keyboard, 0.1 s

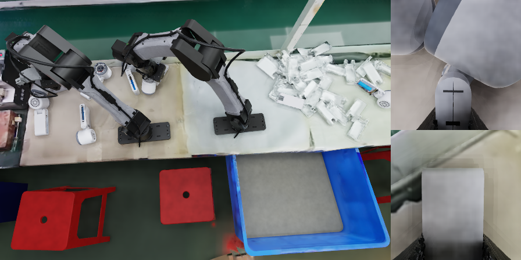R -157 838 481, 15 95 27, 90 -1 -44, 41. L -560 826 420, -24 97 -9, -39 0 92, 20. Camera 859, 0 96 28, 100 0 0

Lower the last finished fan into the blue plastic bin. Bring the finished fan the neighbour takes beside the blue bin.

R> r11 x41 L> r11 w1 x20
